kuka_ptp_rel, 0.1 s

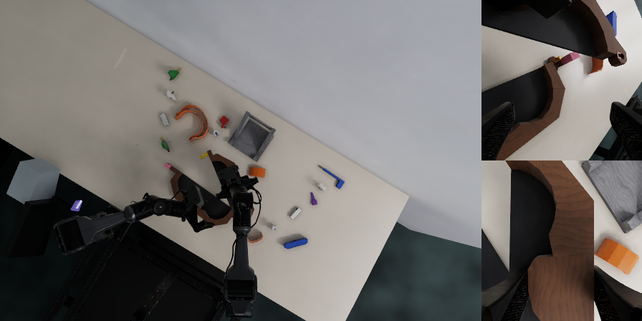R joints 28 117 -95 8 58 -30, 396 -53 119, 18 24 -96, 80 -60 0, 58. L joints -40 93 -49 -67 28 40, 240 -17 138, 19 -68 -71, -48 -69 54, 100. Camera 399 -84 1314, 7 5 -100, 50 -86 -1

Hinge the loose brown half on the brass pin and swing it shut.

R: PTP_REL {A1 0.38, A2 1.31, A3 -1.24, A4 0.31, A5 0.01, A6 -0.90}
R: GRIP(16.4)
L: PTP_REL {A1 0.02, A2 -0.04, A3 -0.02, A4 -0.11, A5 -0.05, A6 0.11}
